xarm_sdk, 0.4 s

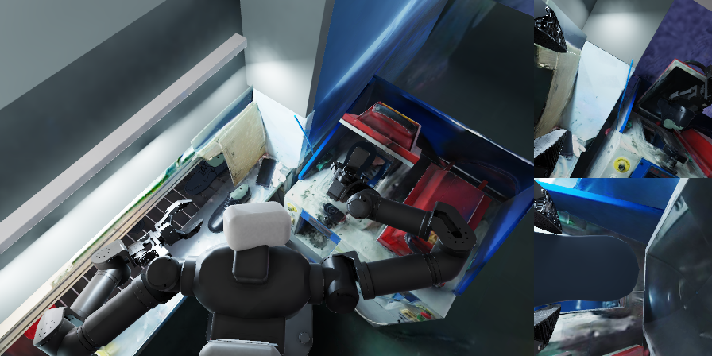R 463 -341 314, 64 -36 -68, -53 -85 -4, 86. L 274 234 294, 71 -70 -6, -39 -31 -87, 92. Camera -130 -47 1351, 46 3 -89, 6 -100 0
right.set_servo_cartesian([463.3, -341.4, 314.3, -177.0, -47.0, -33.9])
right.set_gripper_position(788)
left.set_servo_cartesian([274.2, 233.9, 293.8, -94.3, -29.7, -132.6])
left.set_gripper_position(850)

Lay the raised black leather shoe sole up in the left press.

right.set_servo_cartesian([508.6, -396.2, 262.8, -180.5, -48.1, -36.1])
right.set_gripper_position(414)
left.set_servo_cartesian([271.1, 233.7, 285.2, -95.8, -29.7, -132.2])
